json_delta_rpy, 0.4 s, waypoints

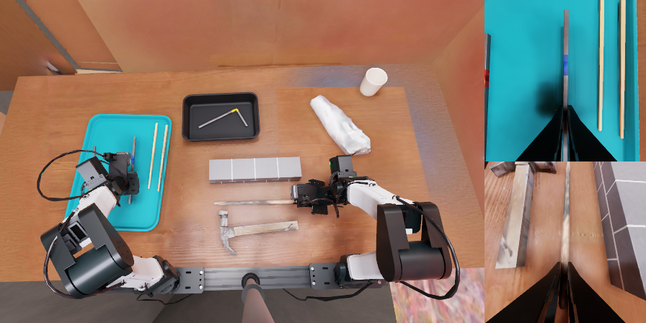R 223 -138 25, 5 64 -76, 100 -1 6, 11. L 314 403 35, 51 3 -86, 2 -100 -2, 7. Camera 30 30 913, 35 0 -94, -3 -100 -1

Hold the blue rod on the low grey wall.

{"right": {"position": {"x": 6.6, "y": 2.4, "z": 43.7}, "rotation": {"roll": 3.9, "pitch": -0.2, "yaw": -1.8}, "grip": 0.00}, "left": {"position": {"x": 10.8, "y": -13.1, "z": 34.3}, "rotation": {"roll": 0.8, "pitch": -1.6, "yaw": -4.8}, "grip": 0.00}}
